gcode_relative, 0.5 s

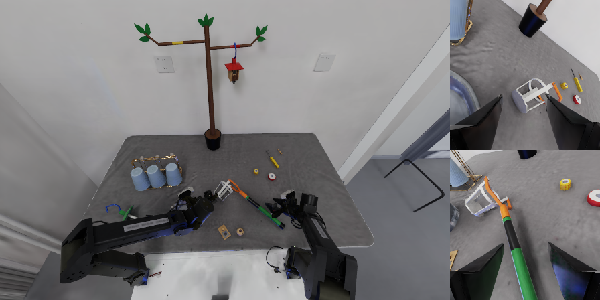R 259 -264 92, 63 56 -54, 47 -83 -30, 56. L 271 49 164, 84 -15 -51, 17 -83 53, 55. Camera -125 -22 880, 68 -3 -73, -4 -100 1

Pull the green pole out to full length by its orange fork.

T1 G91 G1 X3.8 Y7.5 Z-8.0 A2.4 B4.6 C6.5 S51.5
T2 G91 G1 X6.5 Y-51.5 Z-14.2 A-8.3 B3.7 C0.9 S49.3
